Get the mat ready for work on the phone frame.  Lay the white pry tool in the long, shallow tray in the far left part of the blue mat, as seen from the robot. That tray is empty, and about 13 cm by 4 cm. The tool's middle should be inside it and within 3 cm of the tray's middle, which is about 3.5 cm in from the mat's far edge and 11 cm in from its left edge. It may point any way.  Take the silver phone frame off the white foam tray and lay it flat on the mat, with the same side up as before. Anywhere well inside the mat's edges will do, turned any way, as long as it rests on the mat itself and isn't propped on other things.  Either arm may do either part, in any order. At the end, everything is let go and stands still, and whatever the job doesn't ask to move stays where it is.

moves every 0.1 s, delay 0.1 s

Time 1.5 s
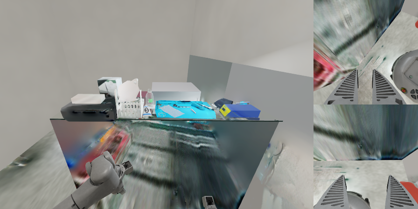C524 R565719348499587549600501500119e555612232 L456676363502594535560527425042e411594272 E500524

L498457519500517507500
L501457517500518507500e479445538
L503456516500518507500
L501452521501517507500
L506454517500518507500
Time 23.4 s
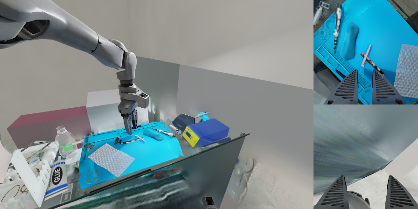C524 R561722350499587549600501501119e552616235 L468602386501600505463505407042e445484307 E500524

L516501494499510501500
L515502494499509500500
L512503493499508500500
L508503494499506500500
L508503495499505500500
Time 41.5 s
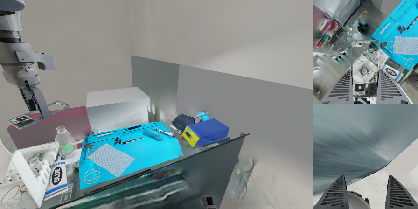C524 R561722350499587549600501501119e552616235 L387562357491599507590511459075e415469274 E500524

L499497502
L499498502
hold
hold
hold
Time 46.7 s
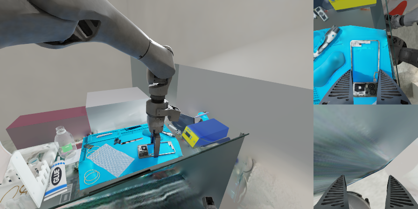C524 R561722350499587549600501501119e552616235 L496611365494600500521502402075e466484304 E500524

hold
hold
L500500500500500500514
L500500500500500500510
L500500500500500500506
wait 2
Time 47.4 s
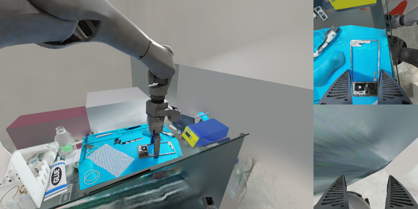C524 R561722350499587549600501501119e552616235 L496611365493600500521502402084e466484304 E500524

hold
L500497500
L500493500
L500486500
L500480502
L499471503501500500515
L499466503501500500515
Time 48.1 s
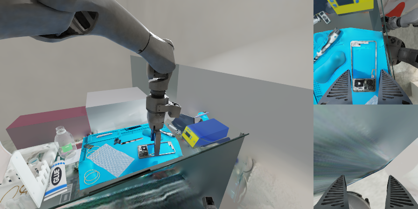C524 R561722350499587549600501501119e552616235 L496605364494600500521501402087e466482302 E500524

L499469504501500500509
L499475504
L499486503
L499495503
L498499503
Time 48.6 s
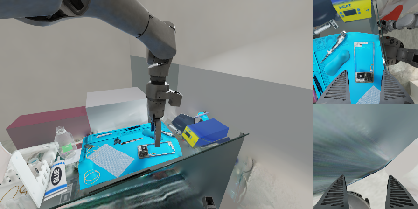C524 R561722350499587549600501501119e552616235 L497594364494600500521501402098e466477297 E500524

L498499503
L499499502
L499500502
hold
hold
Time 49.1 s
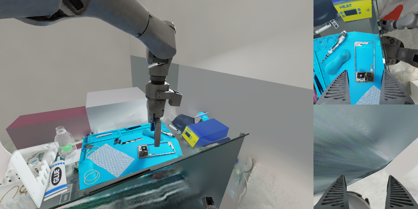C524 R561722350499587549600501501119e552616235 L496594364494600500521501402098e466477297 E500524

hold
hold
hold
hold
hold
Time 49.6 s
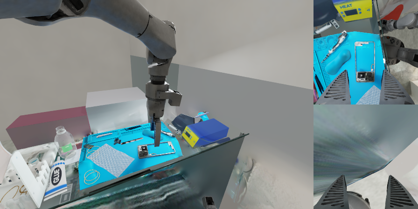C524 R561722350499587549600501501119e552616235 L496594365494600500521502402098e466477297 E500524

hold
hold
hold
hold
hold
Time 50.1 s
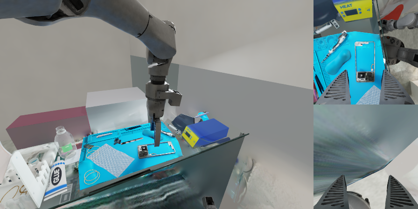C524 R561722350499587549600501501119e552616235 L496594365494600500521502402098e466477297 E500524

done
